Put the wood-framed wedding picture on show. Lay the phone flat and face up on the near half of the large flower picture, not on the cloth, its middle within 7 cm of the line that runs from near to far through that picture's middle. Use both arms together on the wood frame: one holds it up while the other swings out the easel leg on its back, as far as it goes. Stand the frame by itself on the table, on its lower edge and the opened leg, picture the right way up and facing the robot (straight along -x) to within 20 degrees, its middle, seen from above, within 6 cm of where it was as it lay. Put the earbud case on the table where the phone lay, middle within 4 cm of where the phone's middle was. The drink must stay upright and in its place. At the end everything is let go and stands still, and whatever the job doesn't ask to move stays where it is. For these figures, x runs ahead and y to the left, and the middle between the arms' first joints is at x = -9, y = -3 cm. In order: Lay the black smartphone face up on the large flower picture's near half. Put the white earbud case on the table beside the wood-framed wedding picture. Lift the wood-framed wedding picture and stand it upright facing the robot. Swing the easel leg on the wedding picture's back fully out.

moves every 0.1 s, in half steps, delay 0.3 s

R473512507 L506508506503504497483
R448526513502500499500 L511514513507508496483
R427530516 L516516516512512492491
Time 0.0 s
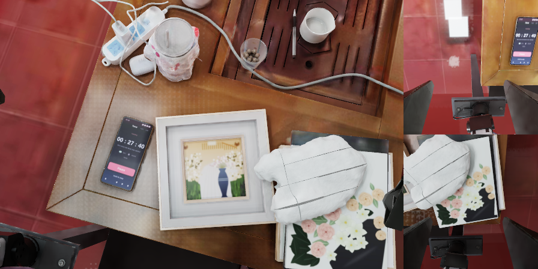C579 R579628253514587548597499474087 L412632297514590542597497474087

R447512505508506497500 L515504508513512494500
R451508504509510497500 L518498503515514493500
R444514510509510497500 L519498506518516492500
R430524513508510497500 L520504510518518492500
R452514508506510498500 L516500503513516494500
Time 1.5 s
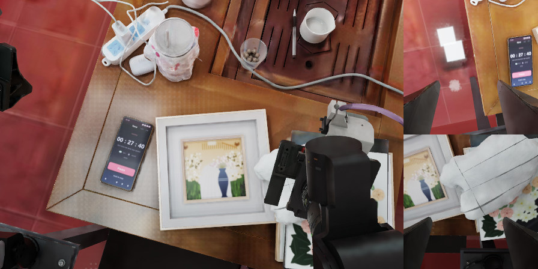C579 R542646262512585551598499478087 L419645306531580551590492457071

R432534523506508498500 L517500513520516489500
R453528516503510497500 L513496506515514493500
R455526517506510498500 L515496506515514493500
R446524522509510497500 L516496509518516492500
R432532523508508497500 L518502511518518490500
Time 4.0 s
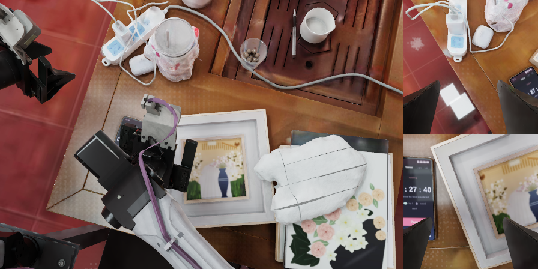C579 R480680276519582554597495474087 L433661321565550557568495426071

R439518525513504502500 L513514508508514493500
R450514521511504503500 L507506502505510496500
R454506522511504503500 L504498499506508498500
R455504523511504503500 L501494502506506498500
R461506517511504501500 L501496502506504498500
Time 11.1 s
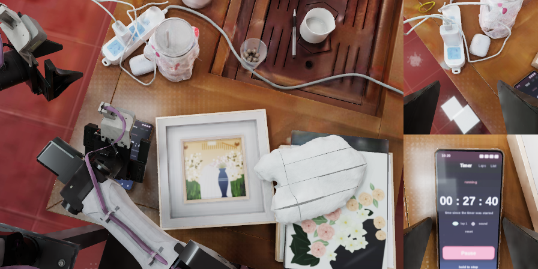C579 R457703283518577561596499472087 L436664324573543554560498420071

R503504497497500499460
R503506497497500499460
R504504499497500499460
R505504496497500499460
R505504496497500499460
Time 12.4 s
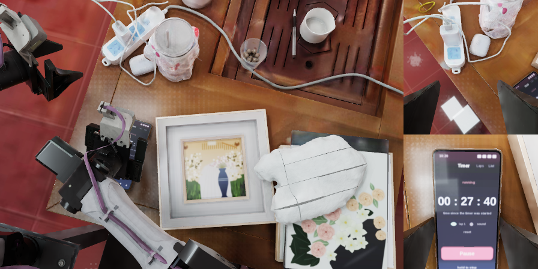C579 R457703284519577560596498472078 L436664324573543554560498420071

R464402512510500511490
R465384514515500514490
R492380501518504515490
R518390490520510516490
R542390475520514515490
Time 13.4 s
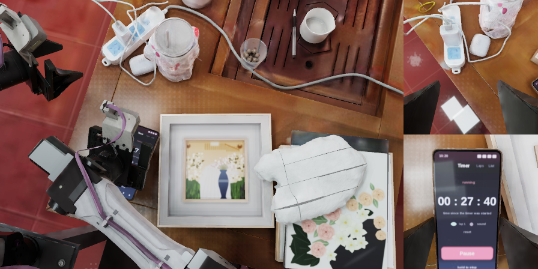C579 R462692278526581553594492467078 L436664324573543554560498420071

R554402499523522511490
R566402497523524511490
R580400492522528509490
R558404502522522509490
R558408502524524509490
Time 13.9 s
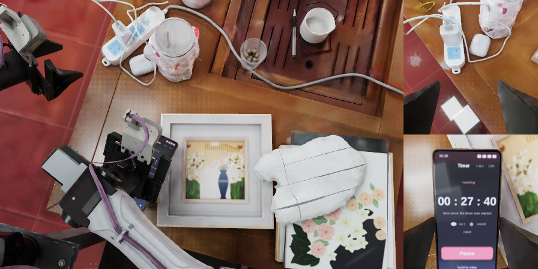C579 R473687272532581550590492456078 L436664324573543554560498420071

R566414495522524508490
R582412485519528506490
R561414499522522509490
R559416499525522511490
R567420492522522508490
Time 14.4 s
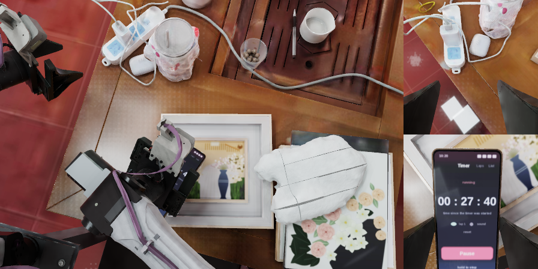C579 R487682267540580545582491443078 L436664324573543554560498420071

R582420485520526504490
R561426494521520506490
R559428495522520508490 L516512503497496503467
R568430490521522506490 L534524506494494508467
R585430482518524503490 L547536508493490511482
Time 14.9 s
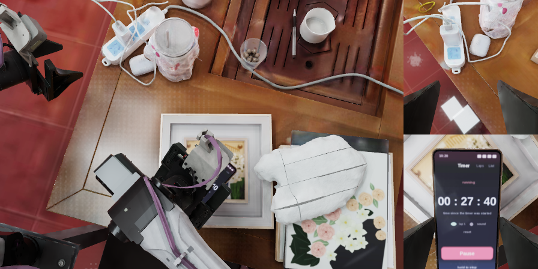C579 R500676262546579539572491431078 L436664324573543554560498420071

R563434492520518504490 L534536508492490509500
R562438490520518504490 L530548509488486508500
R571444485518520504490 L533560510485486511500
R587444477518524503490 L545566508483486512500
R565446487518518503490 L530556509485486511500
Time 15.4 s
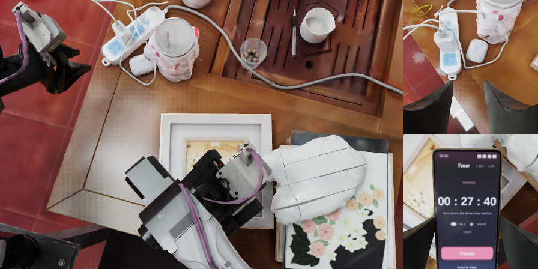C579 R513671258552579533562492422078 L443665324570545556562500422038

R562452483518516503490 L524546515489486510500
R569460479517516501490 L523540520492488509500
R583460472515520501490 L532546519492490509500
R564458483518514503490 L523540513494492506500
R563464481517514501490 L517536513494492506500
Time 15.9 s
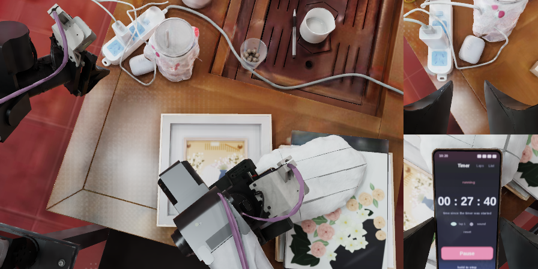C579 R524668253555579527552493415078 L449673325564553555566498425038

R571470474515514499490 L513530515495492504500
R585474470515518499490 L516532516497494503500
R563470481516512499490 L514530510497496503500
R561472482514510497490 L514532510495498504500
R568476477513510496490 L515532512
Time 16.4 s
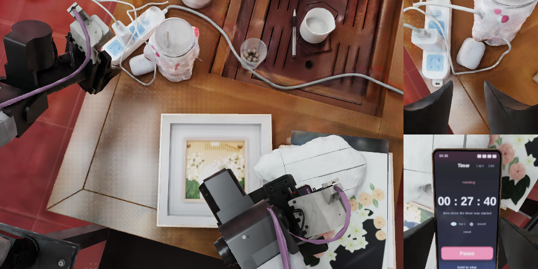C579 R540668246559579519539493408078 L454677327560557557569499428038

R583476470513514496490 L517536513
R563472479513508496490 L513532508
R565474480511506494490 L513532508497498503500
R573478478510508492490 L515532512
R585478465508510493490 L517536513
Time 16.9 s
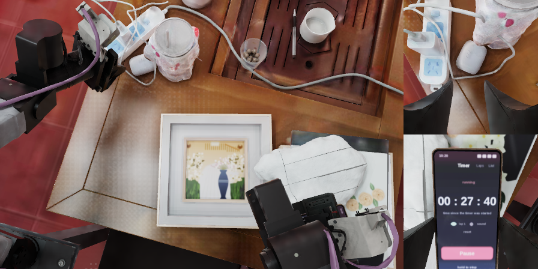C579 R553668239560579512526495404078 L456681329559558557570498429038

R565474474508504493490 L513536508495498504500
R562488477508502491490 L513536508495498504500
R563502481506504492490 L515534512
R567506473503506491490 L515536512
R552496478503502491490 L513534508
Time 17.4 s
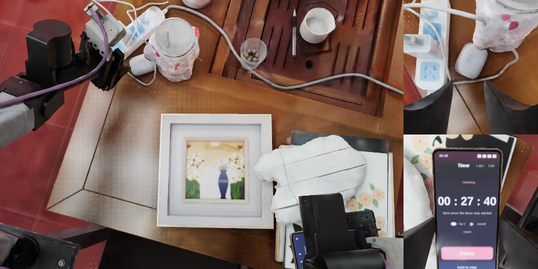C579 R566669234560580507515497401078 L458684331558558557570498429038

R533500491504496492490 L510526505
R522504501506494492490 L508520504
R516506503504496492490 L507518502
R516502503506498492490 L506520500
R515496506508498493490 L506520500
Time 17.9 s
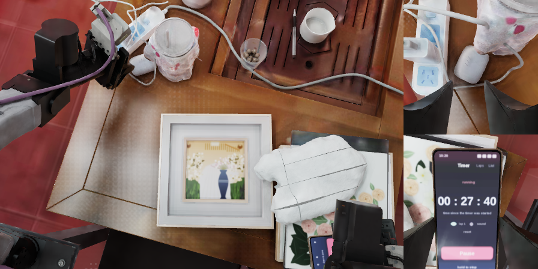C579 R575675230561579504510497401078 L459686332558559557571498429038

R515496506506498494490 L504518499
R515494506506498492490 L502512499
R515492508506498492490 L501504502
R515494506506500492490
R515490506506500492490
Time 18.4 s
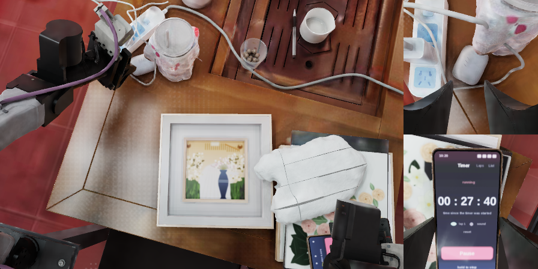C579 R576680230560580504511497401078 L460688332557560556571498429038

R513484506506500492490
R513480506508500491490
R511478509508500491490
R511478509508498491490
R511476509508500491490
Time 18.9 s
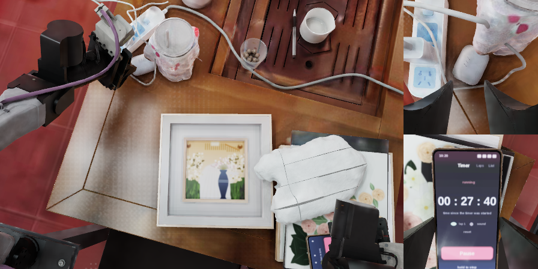C579 R576683230560580503511496401078 L460689333557560556571498430038

R511478507508500491490
R511478507508500493490
R509482508506500494490
R506486506
R504490507
R503492508
R501492508
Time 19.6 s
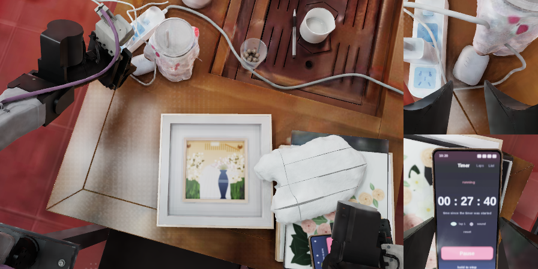C579 R577681230563578505511498401078 L460689333557560556571498430038

R500494506
R499496504
hold
hold
hold
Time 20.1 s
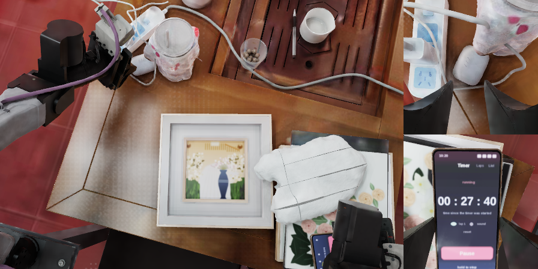C579 R578680231564577506511499401078 L460689333557560556571498430038

hold
R500508500 L508510506
R500514500 L516520511
R500522500 L522530514
R500528494 L520530515
R498530488492500503490 L512520511
R497536480489500504490 L510516509
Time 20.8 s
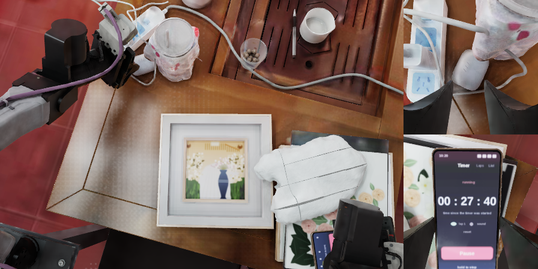C579 R578680233564576508511501401078 L462690334558559556570499429038

R497540478489500504490 L508514510
R497542478489498504490 L507514508
R495544479489498504490 L501516504
R495544479487498504490 L499514504
R495542479487500504490 L499510503
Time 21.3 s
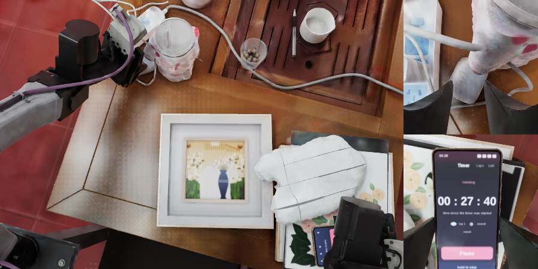C579 R579681234564576510510504401078 L465695336558559556570498429038

R494536477487500504490 L498514501
R494532477489500504490 L498516501
R494530477491500503490 L497514499
R494528477491500503490 L496512495
R495528479491500503490 L496510495
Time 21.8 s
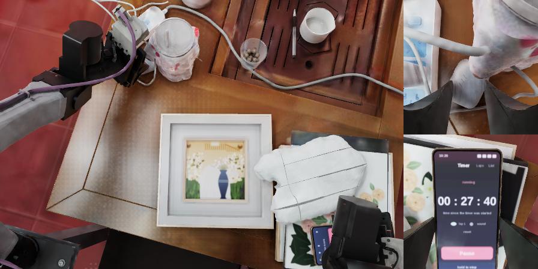C579 R579683235564576509511503401078 L466697337558559556570498429038

R495520485492500503490 L496510495
R497512491 L496510495
R498508494 L496510495
R497504497 L496508495
L496508495
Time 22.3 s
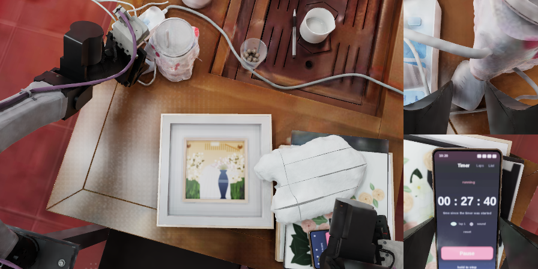C579 R578686232564577507511500401078 L466697337558559556570499429038

L496508495
L496508495
L498508494
L498508494
L498508494
L498508494
L498508494
L498506494
L498506494
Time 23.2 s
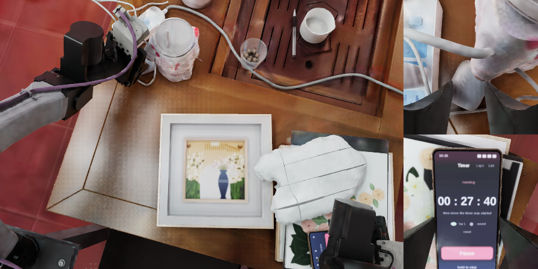C579 R578687232563577506511499401078 L466697338557559557571499430038

L498506494
L498506494
L498506494
R500502500 L498506494498492501500
R500506500 L498506494498486501500
R502506499 L499506492496478501500
R503506501 L497506491497472503500
R501504502500498500514 L497506491496466501500
R501504502500498500510 L495506491496462501500
R500504500500498500509 L493506492494460502500
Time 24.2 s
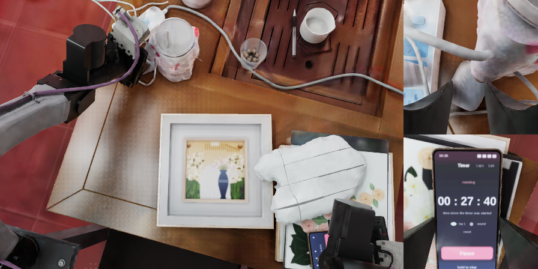C579 R578687231563577506510499401078 L466697338554558561575499434038

R500504500 L492506490494458502500
R504492507 L492506490496458499500
R509480514 L492506490496458499500
R510454518 L490506491495460497500
R511432521 L491506492495464497500
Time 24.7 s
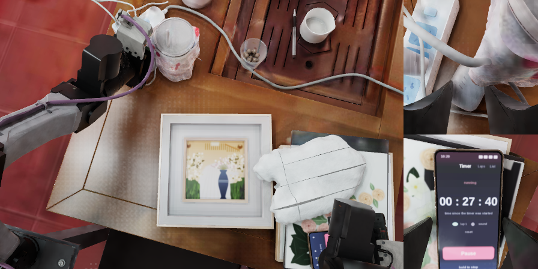C579 R578687232564577506510500401086 L467697337538558572588501453038

R509436527506498500500 L492504496495474497500
R505440521506498500500 L495504497496482499500
R500446513 L497504499496488499500
R501444515 L497504499496490499500
R501448516506498500500 L500504500496492499500
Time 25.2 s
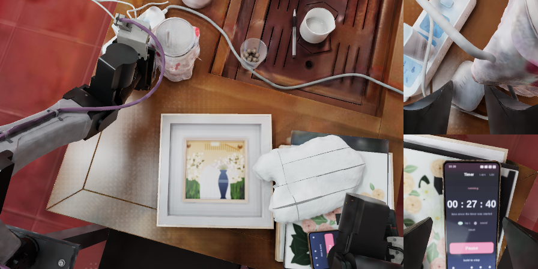C579 R580680233564577505510498401086 L466697336523558578596501472038

R501454515506498500500 L500504500496494501500
R500460513506498500500
R500462513506498500500 L503504501
R500462513506498500500 L503504501498496501500
R500460513506498500500 L503504501
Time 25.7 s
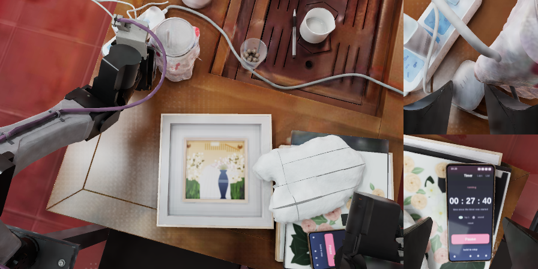C579 R580673233564577504510497401086 L466697336519558579597500477038

R500462513506498500500 L501504502
R500468513506498500500 L501504502
R500476513506498500500 L503504501
R499480511 L503504501
R499480509 L501504502
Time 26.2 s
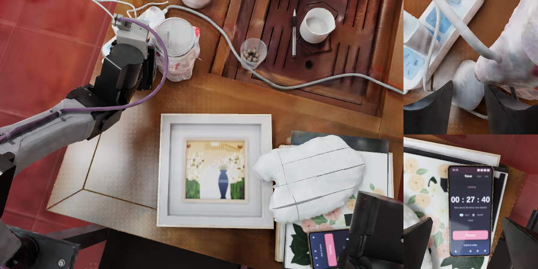C579 R580670233564577505510497401086 L466697336517559579598500479038

R499480509 L501504502
R499480509 L501504502
R499484509 L501504502
R497490505 L501504502
R499494503 L501504502
L503504501
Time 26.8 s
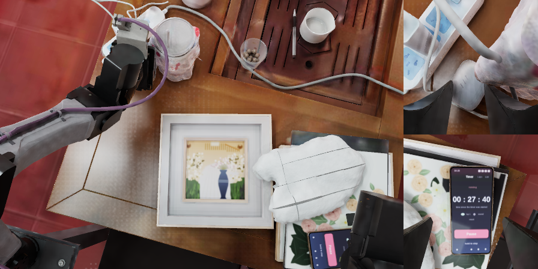C579 R580668234564577505511498401086 L466697336517559579598500479038

L501504502
L501504502
L501504502
L501498502
L501490502
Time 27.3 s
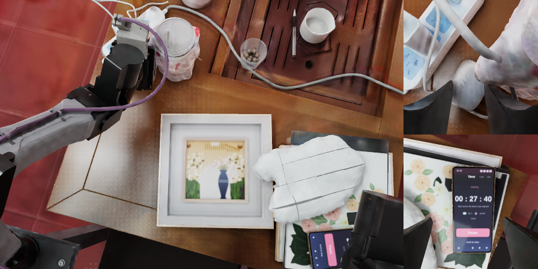C579 R580667234564577506511499401086 L466697336517559579598500479038

L503490501497512503500
L503490501493524504500
L503490501490538508504
L508488499488550508500
L508488497488556508516
L508484499490560508514
L509480503493558504507
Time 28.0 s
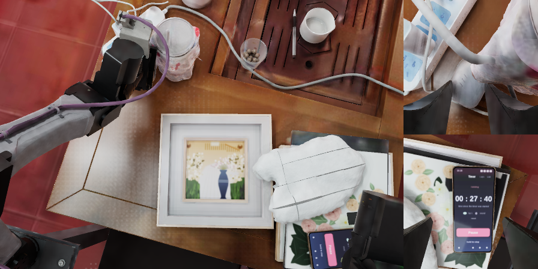C579 R580667234564577506511499401086 L466698335520564574596503471041

L516464516500554500500
L518452528506546498500
L516450530509538497500
L515452531513526494500
L512454530515518493500
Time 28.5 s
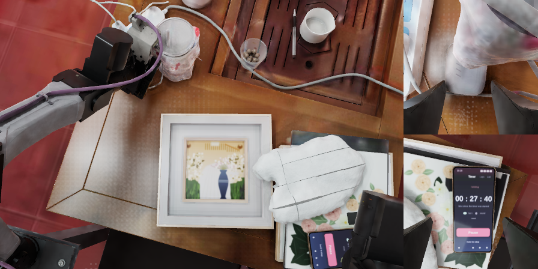C579 R580667234564577507511499401086 L465702330535577554582503443055

L512454530514512491500
L510454530514508491500
L510454530514506491500
L510454530514506491500
L507460527513504494500
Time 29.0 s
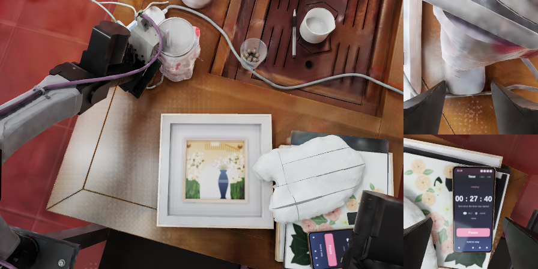C579 R580667234564577507511499401086 L465702330539578548575503434055

L503468520511502494500
L500476513508500497500
L498482507
L500482506
L499484504
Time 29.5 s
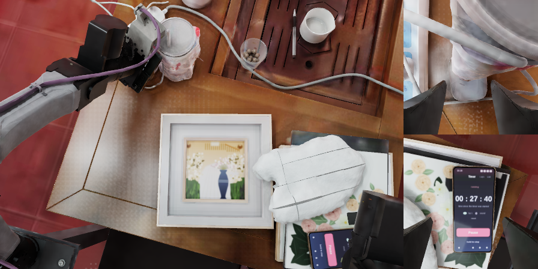C579 R580667234564577507511499401086 L467698333543575550573503432055

L499484504
L499488503
L499492503
hold
hold
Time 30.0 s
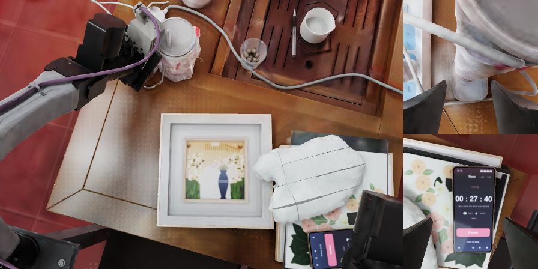C579 R580667234564577507511499401086 L467697334544574551573503432055

hold
L502508499501498496500
L506516498501498489500
L502520493497498491500
L495540479489498493500
L497548473487500494500
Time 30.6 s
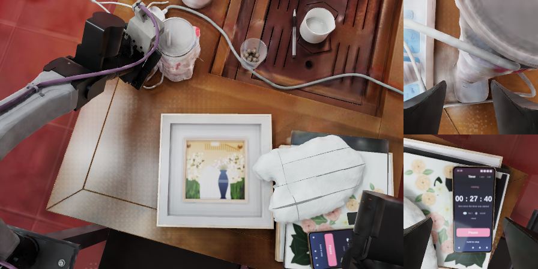C579 R580667234564577507511499401086 L468695336545571553573504432055

L499546473488500496500
L499550473487500498500
L497556473485500501500
L497554473485500501500
L497560473485500501500
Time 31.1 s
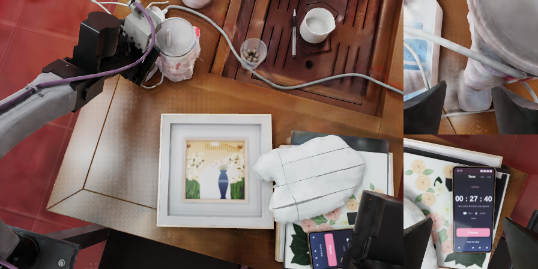C579 R580667234564577507511499401086 L468694338548567556574503433055

L497566473484502501500
L497566472484502501500
L497566472482500502500
L497568472482500504500
L494568470482500504500
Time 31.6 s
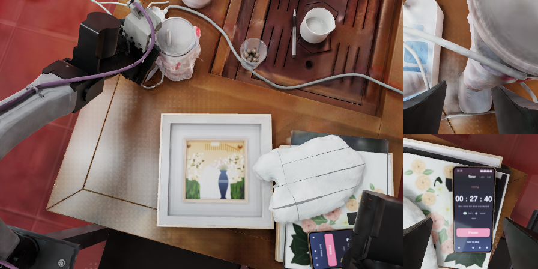C579 R580667234564577507511499401086 L469694338549566557574503433055

L494568470482500504500
L494568470482500504500
L496558474484500503500
L498536482490502501500
L503512491
L503502497
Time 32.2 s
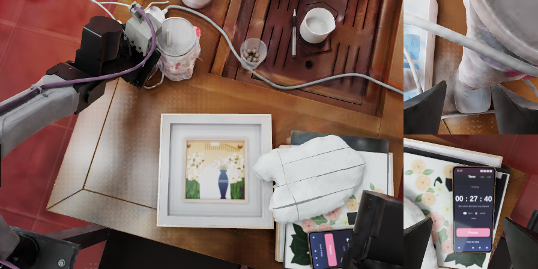C579 R580667234564577507511499401086 L468699336548569555574501433055

hold
hold
hold
L500500500500500500460
L500500500500500500460
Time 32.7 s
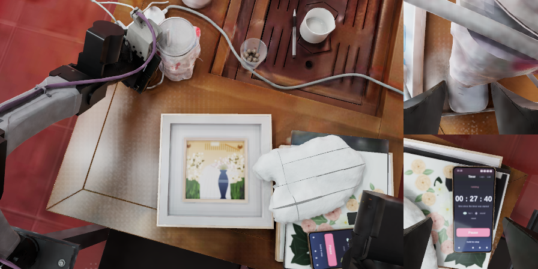C579 R580667234564577507511499401086 L468702335548570552574499433055

L500500500500500500460
L500500500500500500460
L500500500500500500460
hold
hold
